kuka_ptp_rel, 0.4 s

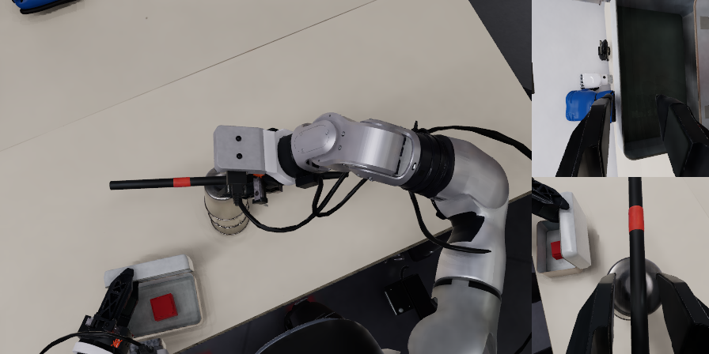R joints -76 -54 34 -14 70 70 23, 304 -20 194, 27 69 -67, 93 -37 0, 29. L joints 1 74 -32 -11 36 -18 26, 259 147 91, 72 -67 -20, -20 8 -98, 31. Camera 81 29 939, 26 -12 -96, -43 -90 0

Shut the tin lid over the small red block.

R: PTP_REL {A1 -0.42, A2 -0.09, A3 -0.07, A4 -0.06, A5 0.37, A6 0.46, A7 -0.35}
R: GRIP(32.0)
L: PTP_REL {A1 -5.36, A2 4.22, A3 0.09, A4 -4.59, A5 -13.60, A6 2.20, A7 -16.83}
L: GRIP(31.7)
